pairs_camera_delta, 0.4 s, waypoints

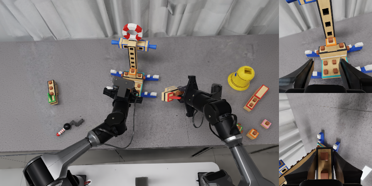R 165 -5 794, -31 -23 92, 1 97 24, 31. L -58 -33 837, 9 -58 81, 97 25 7, 49. Camera 888, -2 -42 -91

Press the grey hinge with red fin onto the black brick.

R: position x=-2 y=-2 z=+9 rotation rx=-1.5 ry=-0.9 rz=+0.5 grip=-31 | L: position x=+17 y=-35 z=+8 rotation rx=-1.2 ry=+6.5 rz=-4.3 grip=+1
